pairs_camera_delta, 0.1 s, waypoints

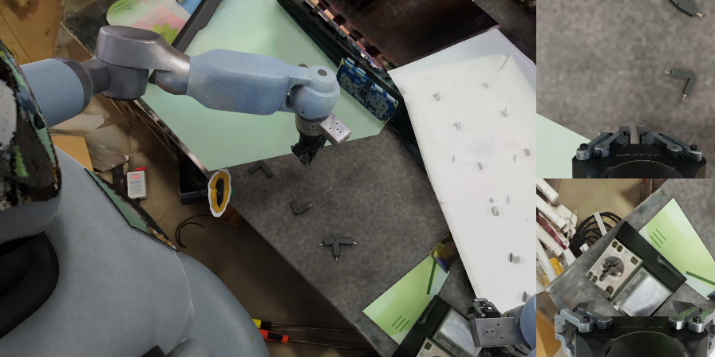R 398 322 907, 0 41 91, -4 -91 41, 103. L 98 -38 1173, 2 44 90, -76 59 -27, 10. Camera 1100, 0 -41 -91

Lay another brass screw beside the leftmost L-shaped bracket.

R: position x=+0 y=+0 z=+0 rotation rx=+0.0 ry=+0.0 rz=+0.1 | L: position x=+13 y=-21 z=+16 rotation rx=-1.0 ry=-3.1 rz=-6.6 grip=-1
